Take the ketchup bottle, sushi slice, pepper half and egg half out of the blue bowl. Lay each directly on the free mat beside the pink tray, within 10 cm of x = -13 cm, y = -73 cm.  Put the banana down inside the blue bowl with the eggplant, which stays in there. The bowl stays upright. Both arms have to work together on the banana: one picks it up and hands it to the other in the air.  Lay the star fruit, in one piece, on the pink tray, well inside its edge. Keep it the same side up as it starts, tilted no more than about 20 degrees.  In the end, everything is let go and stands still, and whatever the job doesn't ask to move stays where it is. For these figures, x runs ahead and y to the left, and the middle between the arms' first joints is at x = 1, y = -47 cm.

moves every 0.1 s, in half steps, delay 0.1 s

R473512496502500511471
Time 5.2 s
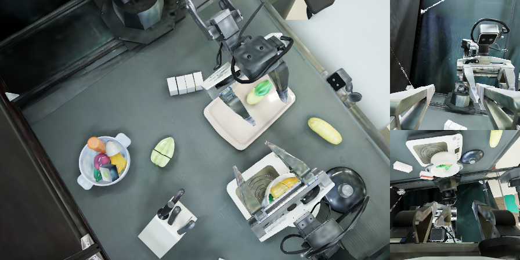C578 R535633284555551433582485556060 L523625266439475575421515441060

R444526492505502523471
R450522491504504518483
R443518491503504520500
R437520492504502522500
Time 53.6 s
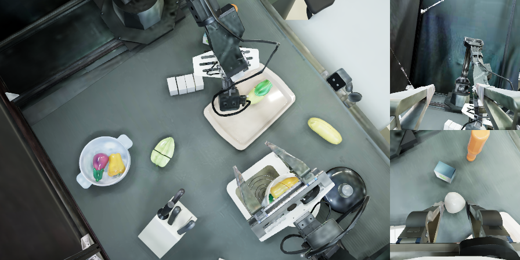C578 R518685338498588548599496510036 L523625266439475575421515441060

R491514513507498505490
R494508508
R497504505
hold
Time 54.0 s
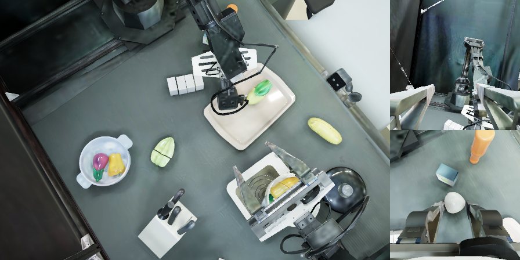C578 R517687340496586550599498511036 L523625266439475575421515441060

hold
hold
hold
R502500501500500500514
R502500501500500500513
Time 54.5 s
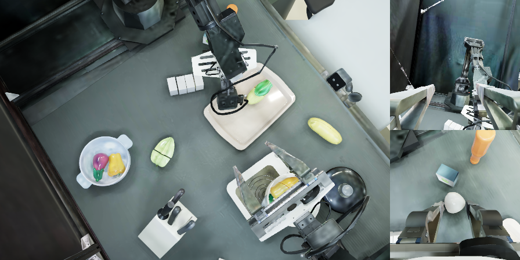C578 R517687340496586551599498511037 L523625266439475575421515441060

R500500500500500500510
hold
hold
hold
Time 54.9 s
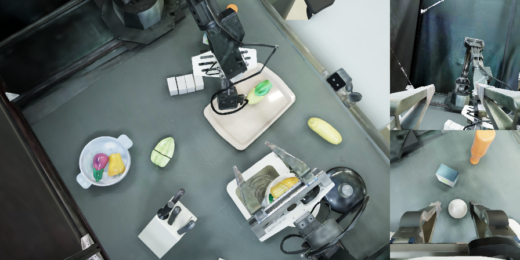C578 R517687340496586551599498511048 L523625266439475575421515441060

R499468487
R500438476
R495414452496506499513
R483406434491512499513
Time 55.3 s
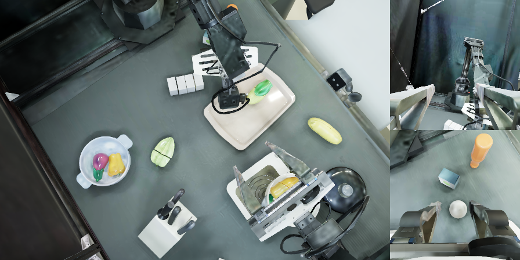C578 R517682339494585553599499512050 L523625266439475575421515441060

R462434426488526499507
R450464425486536500500
R461482445487530501500
R458488445486530500500
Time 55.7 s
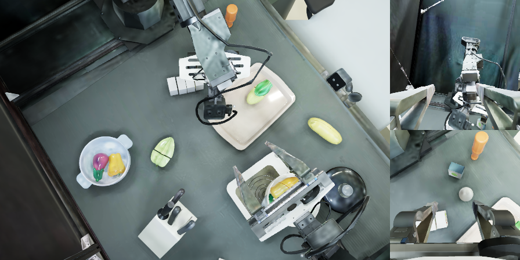C578 R510674329501587549600500499059 L523625266439475575421515441060

R452492446484532501500
R457494454487528501500
R452494451487532501500
R447494447486534502500
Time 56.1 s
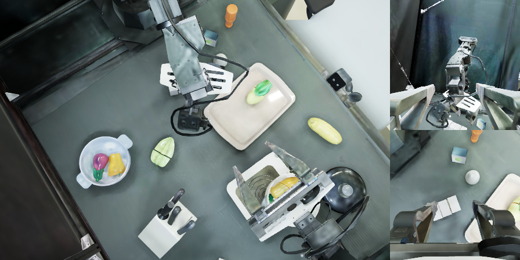C578 R503674321508590543598500483059 L523625266439475575421515441060

R455492456489530502500
R453494452489532502500
R448494446486534502500
R455494453488528503500
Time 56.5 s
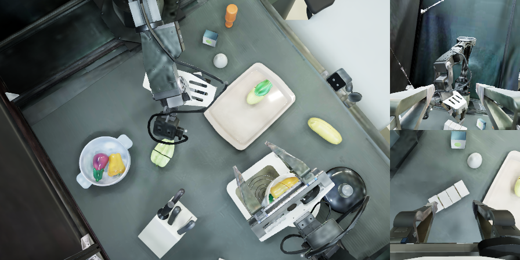C578 R496674314514592537594500466059 L523625266439475575421515441060

R450492450486530502500
R447490443484534501500
R456490449486530502500
R451488445486532502500
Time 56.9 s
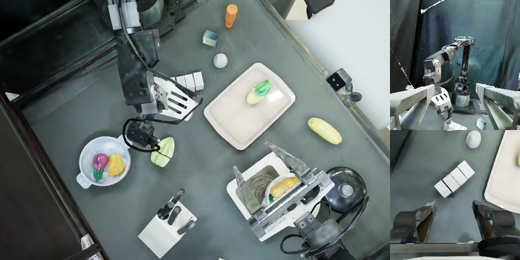C578 R488675308518594530587499450059 L523625266439475575421515441060

R448490438483534503500
R453490445486528502500
R449492444486532502500
R444496438486536502500
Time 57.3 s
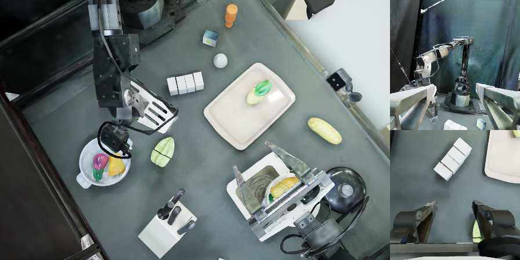C578 R480675300521596521577497436059 L523625266439475575421515441060

R454496447489530502500
R448494446489530502500
R445494439486534502500
R453494449488528503500
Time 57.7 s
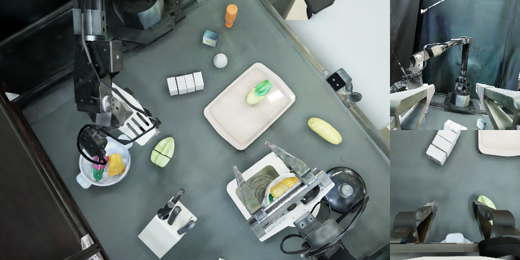C578 R473675293523597512565494424059 L523625266439475575421515441060

R445494446488532503500
R441494438486536502500
R451494448489528502500
R443492445486530502500
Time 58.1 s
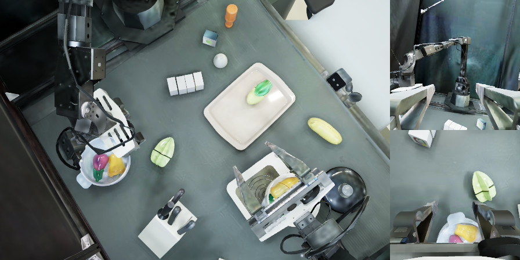C578 R465675285523597502550490414059 L523625266439475575421515441060

R445492443486532502500
R448492448488530503500
R450490452488526503500
R457490457489522505500
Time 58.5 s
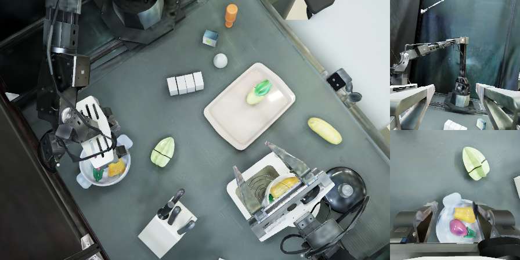C578 R458676278522597494536486408059 L523625266439475575421515441060

R462490460490520503500
R464490467490518503500
R468490470490514503500
R473488476493510503500
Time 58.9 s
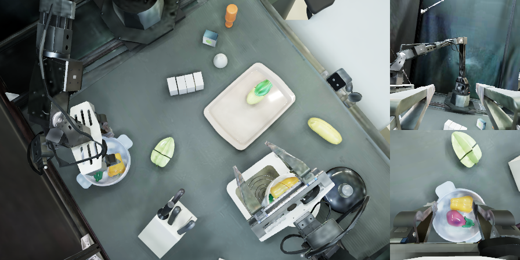C578 R454676274520597489527484405059 L523625266439475575421515441060

R476488478493510503500
R475488477493512503500
R476488475493512503500
R473488476493512503500
